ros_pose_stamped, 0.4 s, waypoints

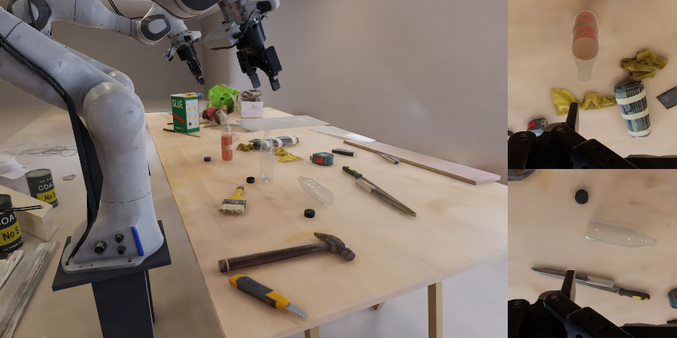R 373 -265 378, 38 5 -92, -16 99 -1, 88. L 340 358 351, 41 -1 -91, 8 100 2, 88. Camera 33 -1018 450, 35 87 -34, 93 -37 0
right_pose: {position: {x: 0.3732, y: -0.2652, z: 0.3777}, orientation: {x: -0.080, y: 0.977, z: 0.009, w: 0.197}}
right_gripper: {position: 0.0876}
left_pose: {position: {x: 0.3404, y: 0.3585, z: 0.3509}, orientation: {x: 0.041, y: 0.977, z: 0.003, w: 0.208}}
left_gripper: {position: 0.0876}

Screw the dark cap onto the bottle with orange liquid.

right_pose: {position: {x: 0.4359, y: -0.1427, z: 0.3485}, orientation: {x: -0.307, y: 0.943, z: 0.090, w: 0.095}}
left_pose: {position: {x: 0.3343, y: 0.3509, z: 0.2620}, orientation: {x: 0.142, y: 0.983, z: 0.014, w: 0.113}}
left_gripper: {position: 0.0745}
